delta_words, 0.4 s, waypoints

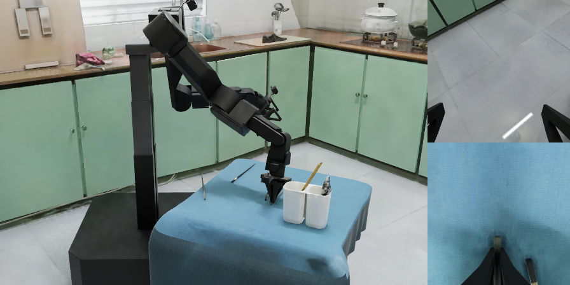R 220 843 1686, -13 96 -24, -88 0 48, 5. L 304 696 2301, 82 56 10, 2 15 -99, 99. Base. Camera 856, 0 34 94, 100 0 0

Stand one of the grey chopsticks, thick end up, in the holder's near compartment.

R left 3 up 2 away 7 tipaway 3 cw 1 tipleft 1 close 5 L right 0 tipaway 0 B500500500
